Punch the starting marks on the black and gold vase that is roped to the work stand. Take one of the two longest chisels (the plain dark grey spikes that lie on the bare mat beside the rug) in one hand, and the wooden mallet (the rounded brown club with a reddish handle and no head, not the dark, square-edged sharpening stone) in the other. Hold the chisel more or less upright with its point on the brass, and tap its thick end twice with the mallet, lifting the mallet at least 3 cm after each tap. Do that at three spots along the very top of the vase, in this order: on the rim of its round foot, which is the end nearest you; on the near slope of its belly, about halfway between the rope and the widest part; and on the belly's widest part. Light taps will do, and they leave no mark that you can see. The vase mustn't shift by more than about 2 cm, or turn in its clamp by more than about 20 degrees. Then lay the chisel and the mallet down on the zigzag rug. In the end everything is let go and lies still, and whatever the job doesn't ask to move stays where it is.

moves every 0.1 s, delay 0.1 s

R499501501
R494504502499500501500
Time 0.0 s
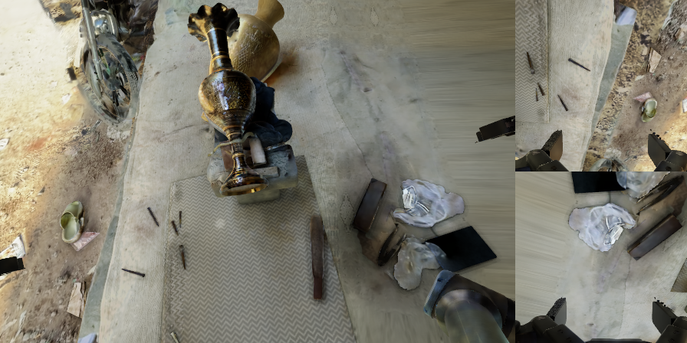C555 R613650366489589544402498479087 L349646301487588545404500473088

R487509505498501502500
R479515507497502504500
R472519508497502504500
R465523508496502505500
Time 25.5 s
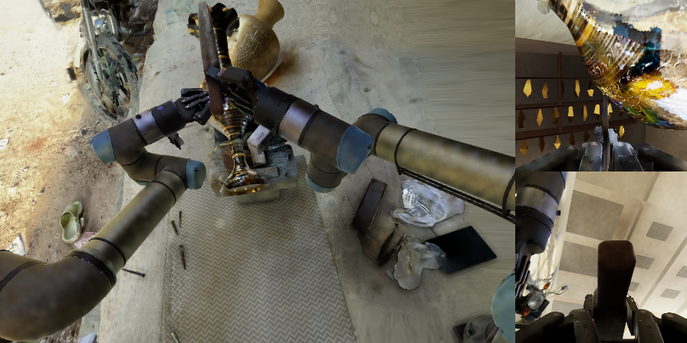C555 R464601378419482556502404472035 L462634405587500548452500587008

hold
hold
L500502500
L500503500
L500502500
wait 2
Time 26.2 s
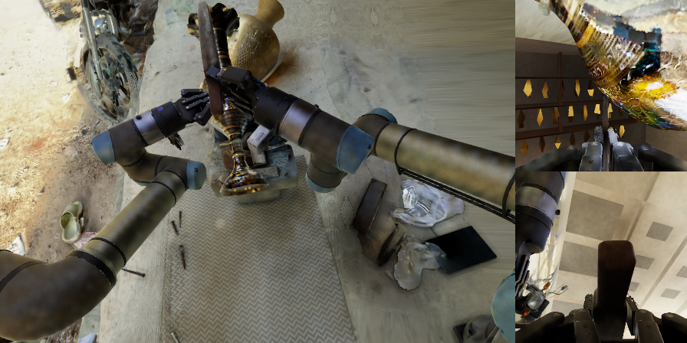C555 R464601378419482556502404473035 L462634405587500548452500587008

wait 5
R500506500
R500511500
R500516499
R499518500
R499519500
R499518500
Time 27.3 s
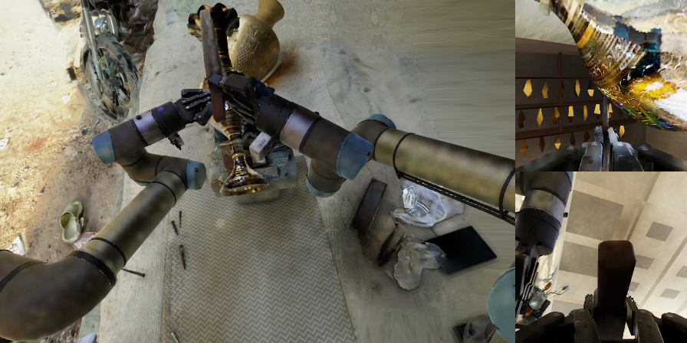C555 R464606378419482556502404472035 L462634405587500548452500587008

R499518500
R499518500
R499518500
R500518500
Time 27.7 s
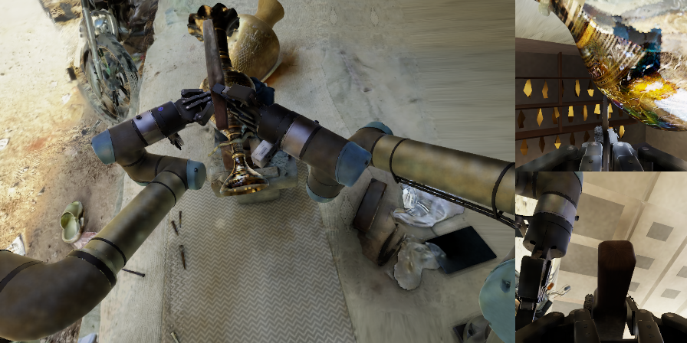C555 R464612378419482556502404472035 L462634405587500548452500587008

R500518500491500500490
R499519500483500499490
R499518500477500499490
R500517499479500499490
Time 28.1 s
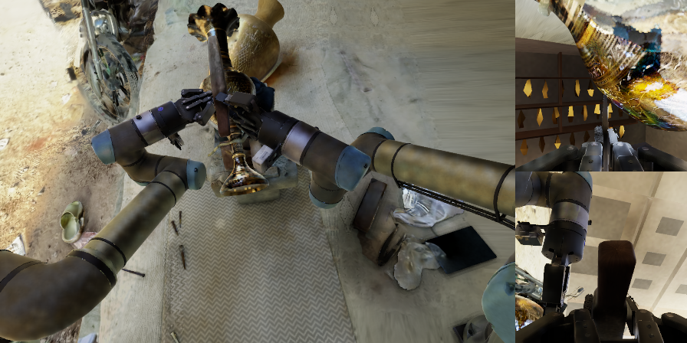C555 R464618378419493558501401489035 L462634405587500548452500587008

R500502500495500500490
R500486500510500501490
R499477500521500501490
R499476500522500501490
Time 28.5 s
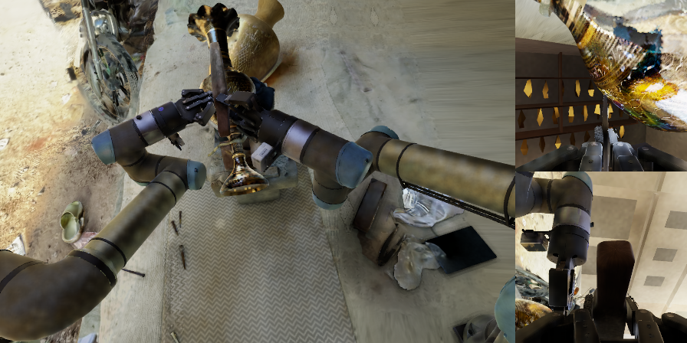C555 R464616378419490558502401485035 L463635405588500548452500588008

R500492501514500500490
R500506502506500500490
R500518502492500499490
R499519502485500499490
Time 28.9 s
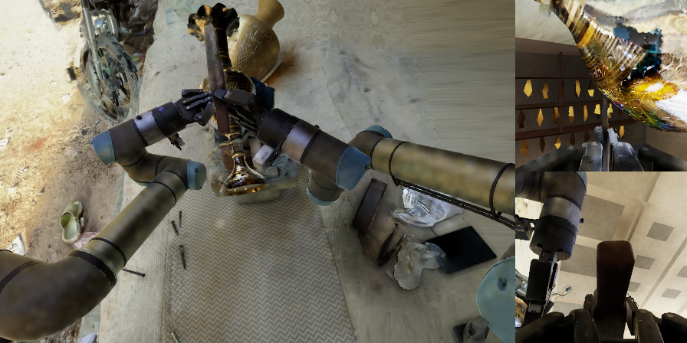C555 R464615378419483556502403474035 L463635405588500548452500588008

R500513501486500499490
R500510499487500500490
R500510500487500500490
R500512500485500499490
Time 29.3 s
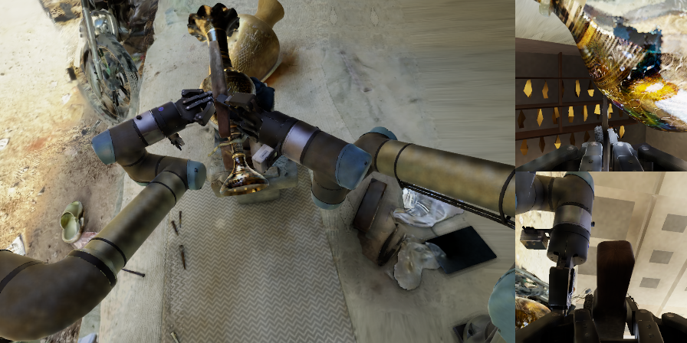C555 R464620378419496558501400494035 L463635405588500548452500588008

R500497499500500500490
R499486500513500500490
R499477500522500501490
R499475500522500501490
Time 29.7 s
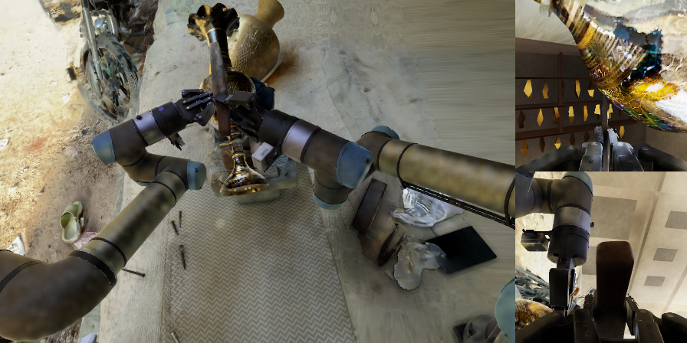C555 R464616378419490558501401485035 L463635405588500548452500588008

R500485501514500501490
R499494502506500500490
R499501502
hold
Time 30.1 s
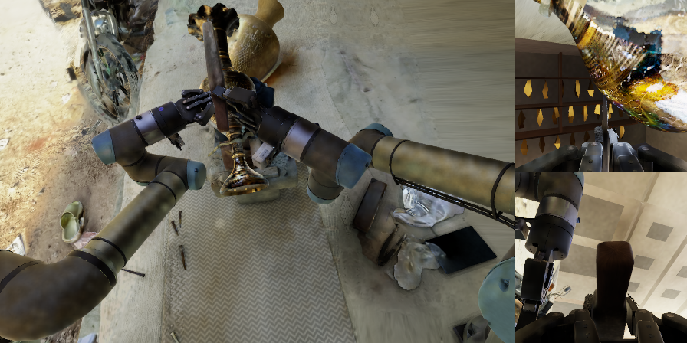C555 R464612378419483556502404473035 L463635405588500548452500588008

hold
hold
R500492503 L499492503
R500484505 L498483505
R498473520 L497471520500497500493
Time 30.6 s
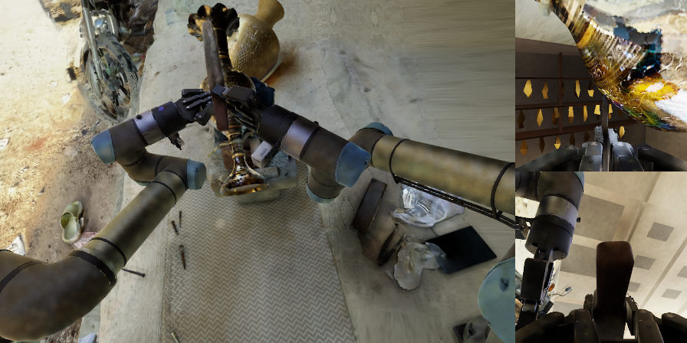C555 R464610379419483556502404473035 L462633406587500549451501587008

R497466532 L496465532501495500493
R495464543 L494461543501493500493
R495466543 L494464543501493500493
R497479528 L496476527500496500493
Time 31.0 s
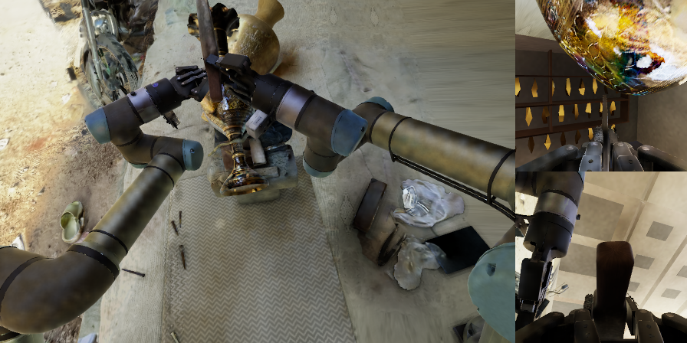C555 R462597392419482556502404473035 L460621419584500555445500584008

R499492512 L498489511
R499503501
L500498499
L500498499
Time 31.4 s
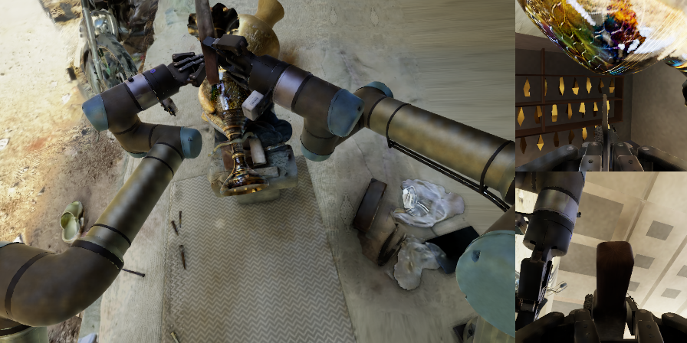C555 R462595395419483556502404473035 L460618422583500556444501583008

L500498499
L500498500
hold
hold
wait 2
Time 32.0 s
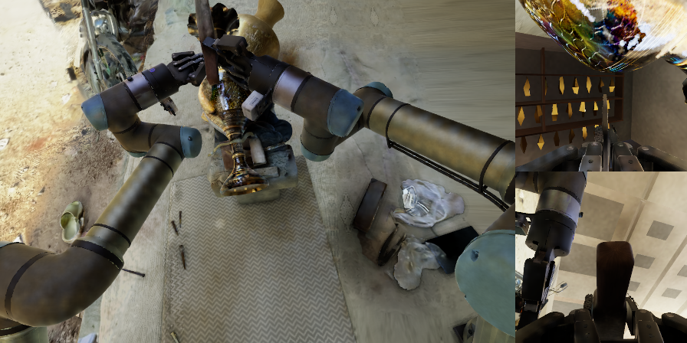C555 R462595395419483556502404473035 L460618422583500556444500583008

L500503500
L500505500
L500507500
L500507500
L500507500
L500505500
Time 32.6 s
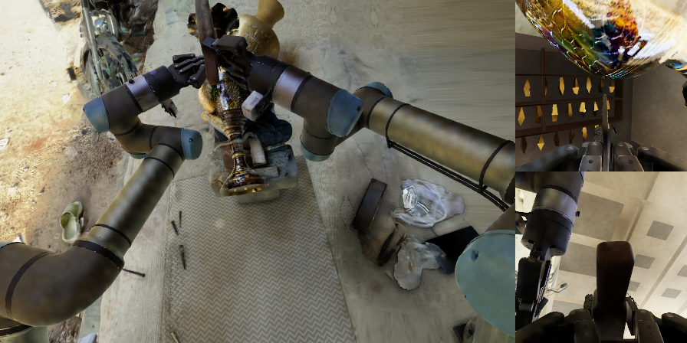C555 R462595395419483556502404473035 L460620422583500556444500583008

L500505501
L500505501
L500505501
L499504500
